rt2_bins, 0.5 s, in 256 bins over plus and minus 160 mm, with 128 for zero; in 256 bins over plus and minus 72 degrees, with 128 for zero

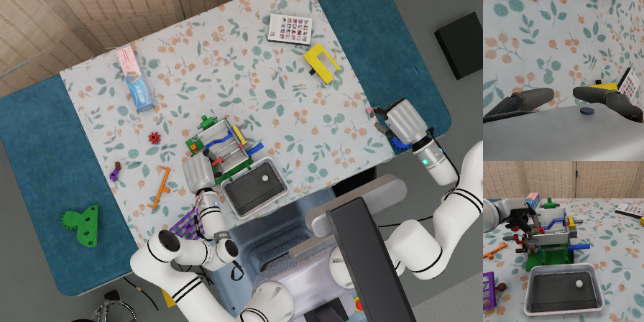R 308 -375 202, 40 43 -81, 86 14 50, 20, tips -11 75 129, -9 120 136, -17 87 82, -34 86 77, -53 91 74. L 407 81 122, 8 -57 -82, 99 11 2, 9, tips -5 77 131, -3 113 138, 7 85 85, 25 87 81, 44 93 78. Camera 255 77 1385, 10 -5 -99, -44 -90 0

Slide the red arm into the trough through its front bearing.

0 128 128 128 128 128 128 187 128 128 128 128 128 128 128 128 128 128 128 128 128 128 128 130 117 128 128 128 128 255 128 128 128 128 128 128 128 128 128 128 128 128 128 128 128
